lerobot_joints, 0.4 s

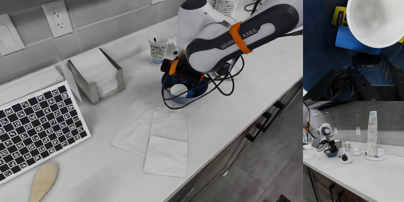R joints 20 32 -9 -104 -7 137 83, 649 111 22, 6 -14 -99, 90 43 -1, 43. Camera 258 602 592, 52 -42 -74, -62 -78 1
{"j1.pos": 20.3, "j2.pos": 31.5, "j3.pos": -9.3, "j4.pos": -104.2, "j5.pos": -6.9, "j6.pos": 137.2, "j7.pos": 82.9, "grip.pos": 49}

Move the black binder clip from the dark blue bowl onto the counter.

{"j1.pos": 19.6, "j2.pos": 31.2, "j3.pos": -8.8, "j4.pos": -104.9, "j5.pos": -6.3, "j6.pos": 137.9, "j7.pos": 81.8, "grip.pos": 0}
